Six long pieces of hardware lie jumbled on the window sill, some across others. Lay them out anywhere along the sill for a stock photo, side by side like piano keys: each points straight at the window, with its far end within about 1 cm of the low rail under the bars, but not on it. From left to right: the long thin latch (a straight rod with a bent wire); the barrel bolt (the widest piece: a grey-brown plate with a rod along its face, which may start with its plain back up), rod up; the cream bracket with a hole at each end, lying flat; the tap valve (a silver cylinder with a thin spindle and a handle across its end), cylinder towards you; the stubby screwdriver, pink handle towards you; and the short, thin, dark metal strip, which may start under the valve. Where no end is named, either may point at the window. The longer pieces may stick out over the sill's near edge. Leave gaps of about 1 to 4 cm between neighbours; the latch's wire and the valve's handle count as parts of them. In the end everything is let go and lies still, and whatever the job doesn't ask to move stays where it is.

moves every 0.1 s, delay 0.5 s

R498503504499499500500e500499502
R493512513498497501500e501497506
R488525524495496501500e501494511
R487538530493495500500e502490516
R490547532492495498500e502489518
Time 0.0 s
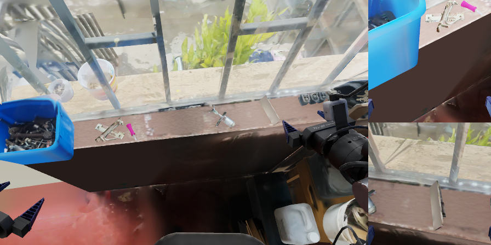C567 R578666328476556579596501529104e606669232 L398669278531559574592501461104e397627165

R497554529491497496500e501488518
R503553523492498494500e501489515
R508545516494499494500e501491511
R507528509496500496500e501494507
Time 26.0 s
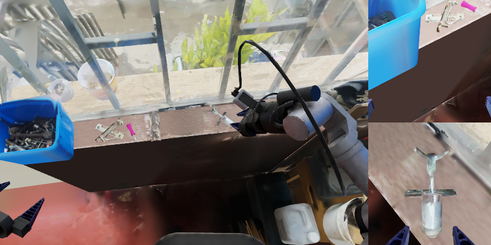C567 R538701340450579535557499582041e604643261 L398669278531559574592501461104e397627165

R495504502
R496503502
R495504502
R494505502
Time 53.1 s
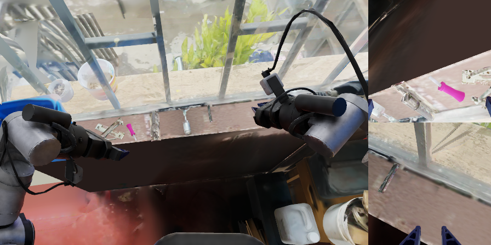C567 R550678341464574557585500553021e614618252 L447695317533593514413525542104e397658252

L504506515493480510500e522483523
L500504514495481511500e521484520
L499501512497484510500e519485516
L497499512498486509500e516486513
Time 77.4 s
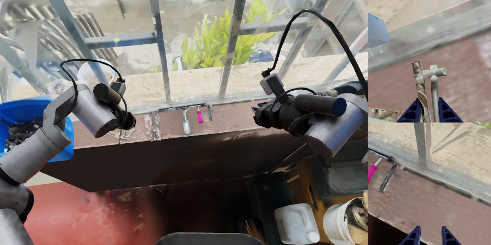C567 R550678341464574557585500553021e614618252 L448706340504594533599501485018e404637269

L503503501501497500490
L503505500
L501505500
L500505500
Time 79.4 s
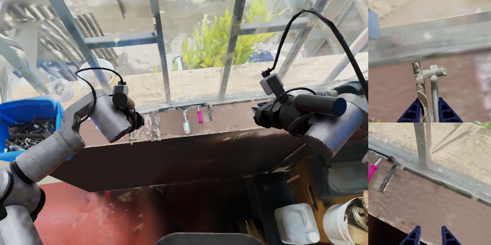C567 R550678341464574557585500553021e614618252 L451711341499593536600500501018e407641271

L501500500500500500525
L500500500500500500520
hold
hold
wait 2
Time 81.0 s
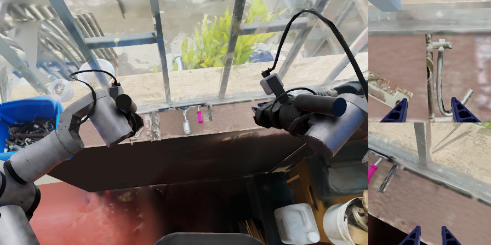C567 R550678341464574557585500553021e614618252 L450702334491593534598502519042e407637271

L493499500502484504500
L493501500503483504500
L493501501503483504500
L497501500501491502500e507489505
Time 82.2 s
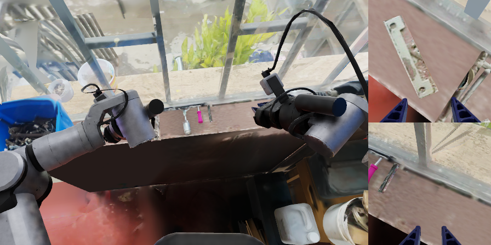C567 R550678341464574557585500553021e614618252 L445701331462588528570508571042e417631278

L497500500503493503500
L497500501503492503500e510489504
L497500501503492502500e510486504
L497498502503496502500
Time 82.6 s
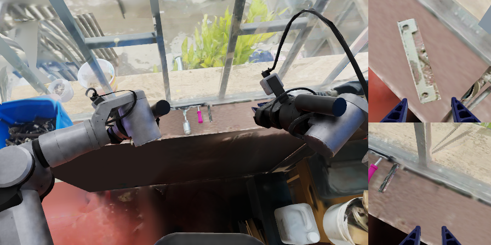C567 R550678341464574557585500553021e614618252 L443702332456586526560506580042e420628279

L498500501503496502500
L498500501503494502500
L497500500503492503500e511492503
L496500501504492503500e511489503
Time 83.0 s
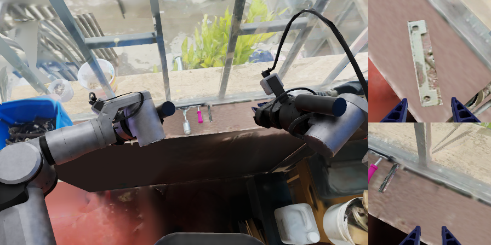C567 R550678341464574557585500553021e614618252 L441702332450583525550504587042e423627281

L497499502503496502500
hold
hold
hold
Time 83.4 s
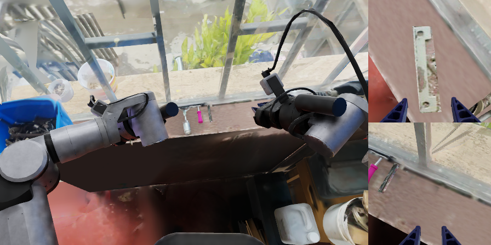C567 R550678341464574557585500553021e614618252 L440703331445581523541502591042e425626281

hold
L498503501
L495507502
L493509502
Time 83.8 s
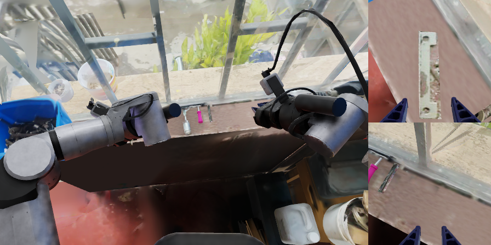C567 R550678341464574557585500553021e614618252 L440702332443579523538500593042e427624282

L493508502
L494507502e501494500
L495506501e502493500
L494503502
L496504501
L495505501
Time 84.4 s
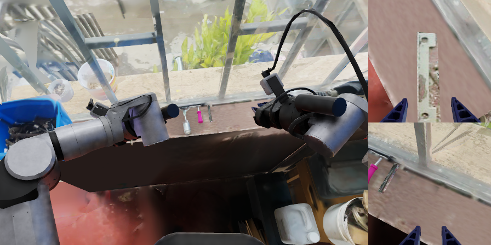C567 R550678341464574557585500553021e614618252 L438705333443579523538500593042e427624282

L496505501
L496504501
L496503501
L497503501e501496500
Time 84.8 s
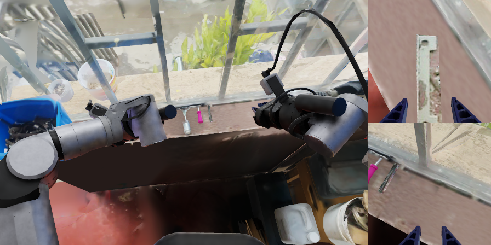C567 R550678341464574557585500553021e614618252 L436707333443579523538500592042e427624282

L497503501e502496500
L497501502
L498503501
L498503500
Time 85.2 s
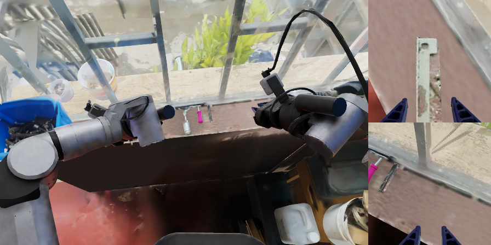C567 R550678341464574557585500553021e614618252 L435709334443579523538500593042e427624282

L498503500
L498503501
L497504501
L497504500
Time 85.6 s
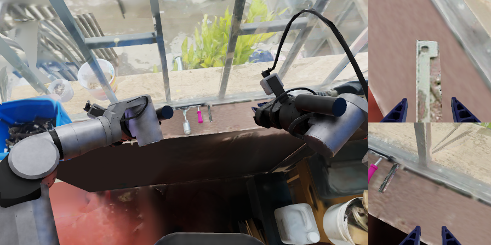C567 R550678341464574557585500553021e614618252 L434710334443579523538500593042e427624282

L497504500
L498502500
hold
hold
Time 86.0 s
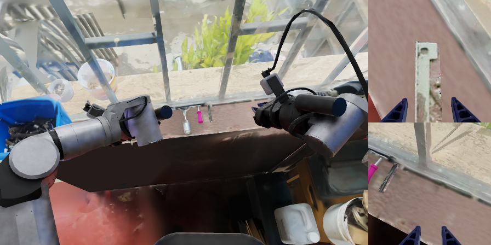C567 R550678341464574557585500553021e614618252 L434711335443579523538500593042e427624282

hold
hold
L499501500500500500460
L500501500500500500460
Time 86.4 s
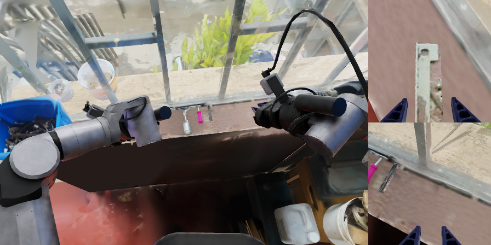C567 R550678341464574557585500553021e614618252 L433712335443579523538500593042e427625282

L500500500500500500473
L500500500500500500477
L500500500500500500477
L500500500500500500477
L500488499
L500476498
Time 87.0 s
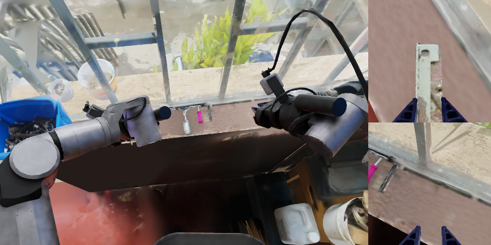C567 R550678341464574557585500553021e614618252 L433712334443579523538500593024e427624282

L501481500
L502494500
hold
hold
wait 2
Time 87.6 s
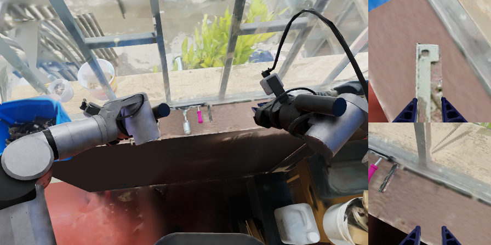C567 R550678341464574557585500553021e614618252 L433706334443579523538500593024e426622281

L515499506501509500490e504497501
L553495517501531498490e511490502
L598491518500554498490e520482503
L620489503501565499490e525478502
L612491484500561501490e523478500
L571495479500540502490e516486500
L528498489501515501490e507494500
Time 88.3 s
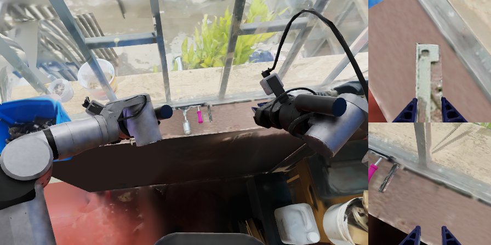C567 R550678341464574557585500553021e614618252 L442705338450579535556499583024e428619282

L503500498
hold
hold
hold
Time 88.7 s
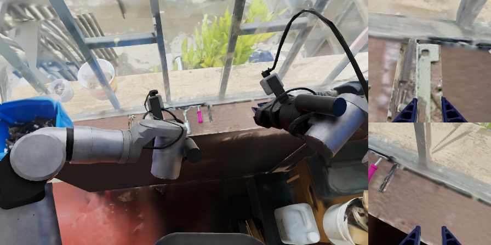C567 R550678341464574557585500553021e614618252 L486701335491579561599499516024e435612282

L499503505
L499506509
L499507509
L499507508e496513502
L499507508e495515502
L499506506
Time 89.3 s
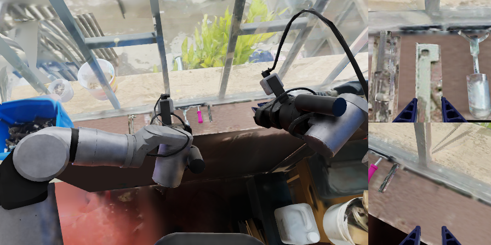C567 R550678341464574557585500553021e614618252 L486701335491578561599500514024e437612282

L499505506
L501503504
L500504502
L500506502
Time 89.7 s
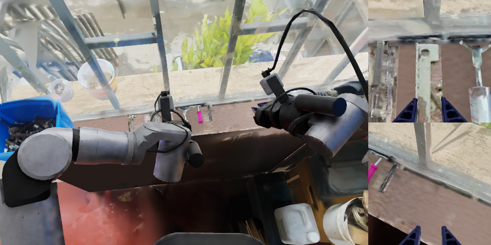C567 R550678341464574557585500553021e614618252 L486704339491579561599500514024e437615283

L500507502e497510501
L500506501e497510501
L500505501
L500504501
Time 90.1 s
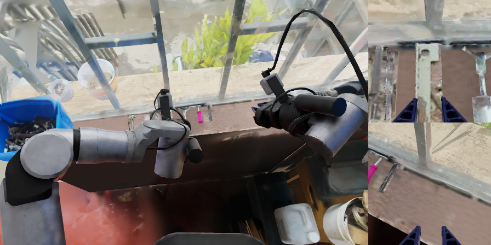C567 R550678341464574557585500553021e614618252 L485705340491578561599500514024e436617283

L501504501
L501505500
L500505500
L500505500
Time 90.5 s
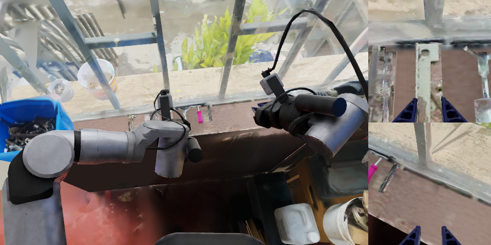C567 R550678341464574557585500553021e614618252 L485707341491579561599500514024e436620283

L500504500
L500504500
L500505500
L501505500
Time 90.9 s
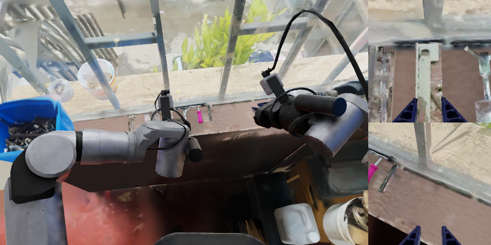C567 R550678341464574557585500553021e614618252 L485709341491578561599500514024e436621284

L501505500
L500504500e497508500
L500503500e496507500
hold
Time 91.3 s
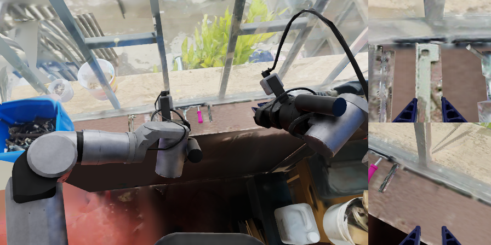C567 R550678341464574557585500553021e614618252 L485710341491578561599500514024e436622284

hold
hold
hold
L499501500499501500515
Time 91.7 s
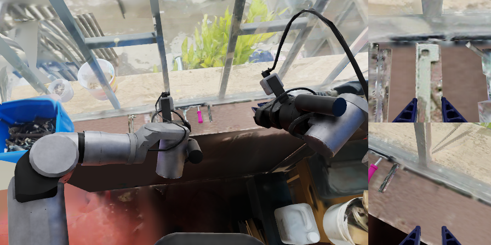C567 R550678341464574557585500553021e614618252 L486711341492579561599500514024e436623284

L500500500499501500515
L500500500500500500512
hold
hold
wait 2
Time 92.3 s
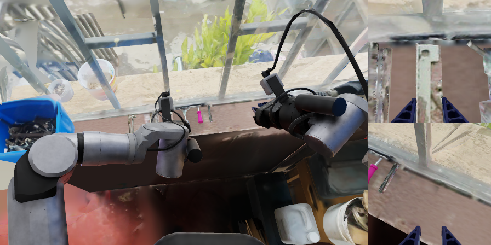C567 R550678341464574557585500553021e614618252 L485711341492579561599500513036e436624284

L501493494
L502484488
L500472486
L498465484
L496461485
L495461485
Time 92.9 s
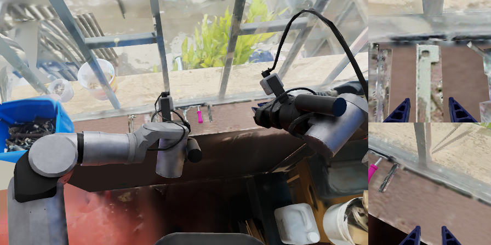C567 R550678341464574557585500553021e614618252 L485711340491579561599501513037e435622283

L494460487
L495460487
L498476493
L500493499
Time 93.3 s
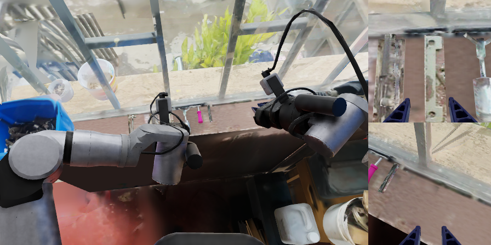C567 R550678341464574557585500553021e614618252 L484698333491579560599501513037e431614282

hold
hold
hold
hold
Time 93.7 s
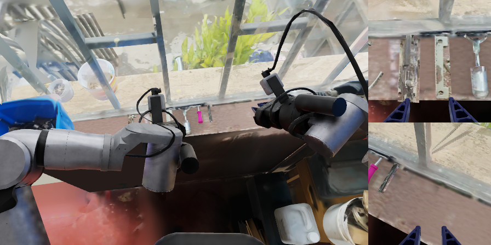C567 R550678341464574557585500553021e614618252 L482684329492579561599500513037e427607279

hold
hold
hold
hold
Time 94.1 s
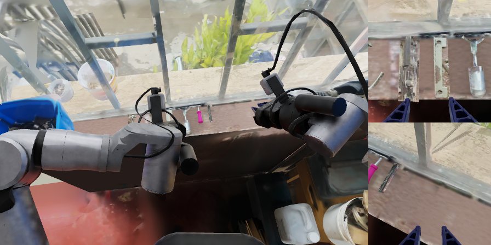C567 R550678341464574557585500553021e614618252 L482684329492579561599500513037e427606279

hold
hold
hold
hold
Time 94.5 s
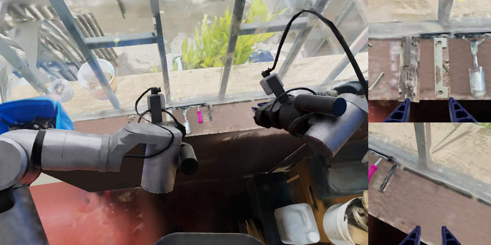C567 R550678341464574557585500553021e614618252 L482684329492579561599500513037e427606279

hold
hold
hold
hold
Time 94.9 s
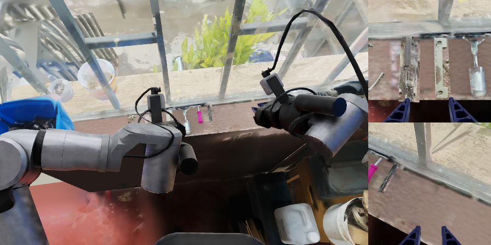C567 R550678341464574557585500553021e614618252 L482684329492579561599500513037e427606279

done
